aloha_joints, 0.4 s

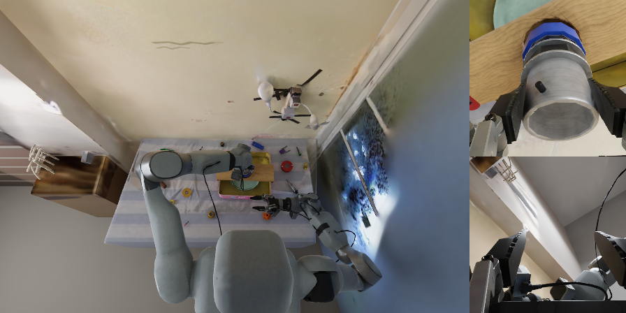R joints -61 43 2 91 -118 8 74, 313 -48 189, -1 98 20, -84 -12 53, 66. L joints -56 -79 103 -96 18 -24 36, 515 -15 167, 31 -12 -94, 39 92 0, 56. Camera 36 25 1293, 43 1 -90, 0 -100 -1
[-0.983, -1.375, 1.801, -1.673, 0.309, -0.415, 0.637, 0.56, -1.072, 0.744, 0.029, 1.590, -2.051, 0.146, 1.286, 0.66]

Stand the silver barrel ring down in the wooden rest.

[-0.968, -1.374, 1.803, -1.672, 0.326, -0.396, 0.631, 0.41, -1.072, 0.744, 0.029, 1.590, -2.051, 0.146, 1.286, 0.67]
